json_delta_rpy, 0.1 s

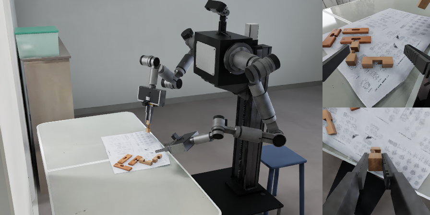R 404 -8 145, 18 14 -97, 45 -89 -5, 18. L 398 183 76, 60 -68 -42, -76 -65 -1, 76. Camera 950 1674 864, -32 -88 -34, -94 35 0

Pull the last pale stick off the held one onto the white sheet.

{"right": {"grip": 0.00}, "left": {"position": {"x": 0.8, "y": 1.6, "z": -0.3}, "grip": 0.82}}
